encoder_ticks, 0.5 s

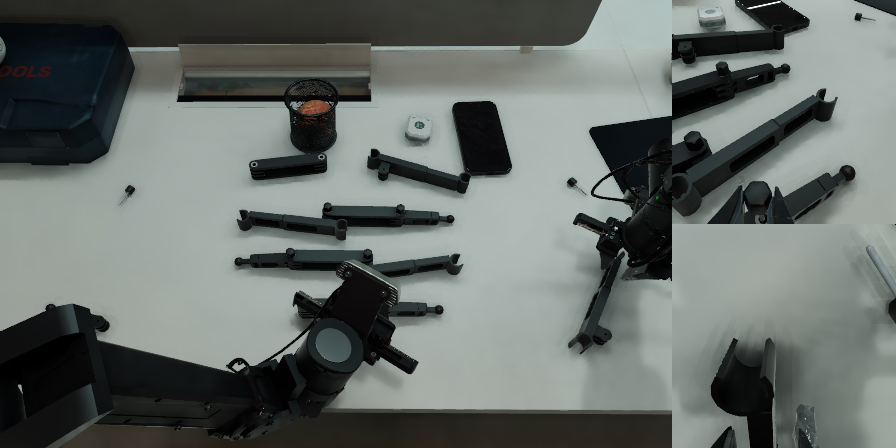R joints -13 117 87 -59 -1 16, 373 -394 26, -1 0 -100, -48 -87 0, 25. L joints -61 104 40 42 -29 -11, 292 -48 79, 80 -46 -38, -50 -87 1, 12. Camera 11 -12 724, 52 4 -85, 6 -100 -1
1899,3374,3037,1378,2038,2227,25,1353,3236,2503,2523,1722,1925,12

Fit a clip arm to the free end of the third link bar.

1900,3378,3025,1398,2038,2227,0,1354,3261,2504,2550,1724,1928,0
